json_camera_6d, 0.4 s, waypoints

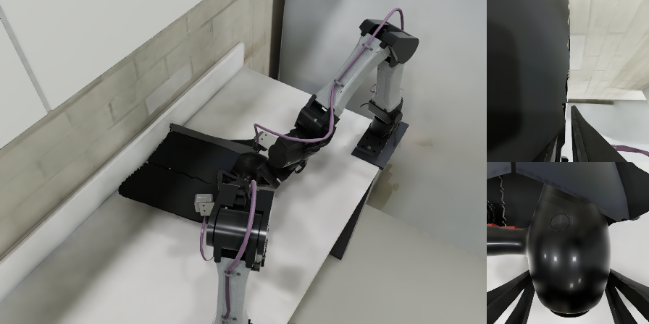R 65 32 1138, -49 42 76, 54 -54 65, 78. L -52 36 1056, -43 -66 61, -1 -67 -74, 10. Camera 974, 0 -63 -78
{"right": {"position": [0.065, 0.032, 1.138], "rotation": [-0.682, -0.730, -0.036, 0.542, -0.538, 0.646], "gripper": 0.078}, "left": {"position": [-0.052, 0.036, 1.056], "rotation": [-0.901, 0.327, -0.285, -0.009, -0.672, -0.741], "gripper": 0.010}}

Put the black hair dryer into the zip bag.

{"right": {"position": [0.017, 0.020, 1.151], "rotation": [-0.679, -0.734, 0.005, 0.566, -0.520, 0.640], "gripper": 0.037}, "left": {"position": [-0.051, 0.035, 1.055], "rotation": [-0.906, 0.324, -0.272, -0.014, -0.665, -0.747], "gripper": 0.004}}
